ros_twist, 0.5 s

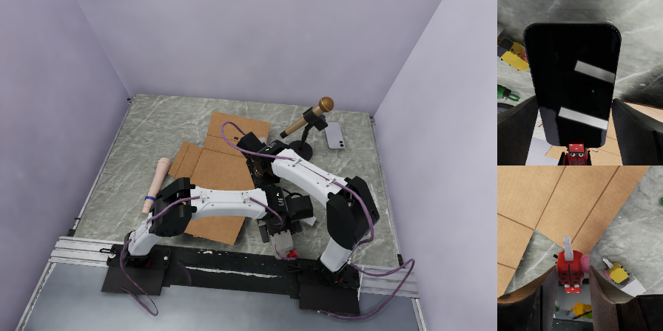R 259 -86 110, 36 -1 -93, 37 -92 15, 30. L 163 -129 72, 15 -14 -98, -33 93 -19, 72. Camera -173 -46 924, 53 2 -85, 8 -100 2

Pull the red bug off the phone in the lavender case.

right_twist: {linear: {x: 0.021, y: 0.010, z: 0.008}, angular: {x: 0.00, y: 0.01, z: -0.01}}
right_gripper: {position: 0.000}
left_twist: {linear: {x: 0.002, y: 0.003, z: 0.000}, angular: {x: 0.00, y: 0.00, z: 0.00}}
left_gripper: {position: 0.031}
